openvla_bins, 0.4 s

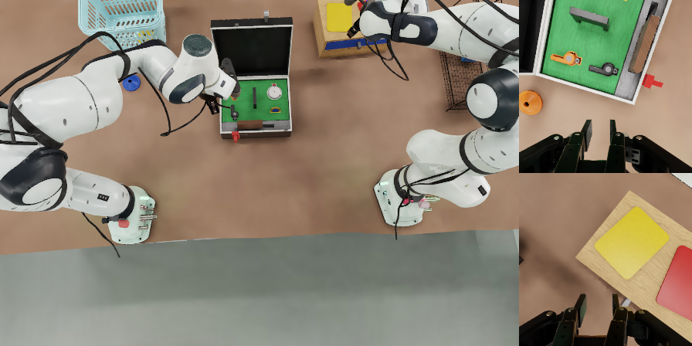R 350 -524 1132, -15 1 99, 71 -70 11, 37. L -169 -240 1090, -5 20 98, 33 93 -17, 28. Camera 1217, -1 -20 -98

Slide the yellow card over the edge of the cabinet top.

121 88 138 116 129 73 103 171 142 130 126 127 156 82
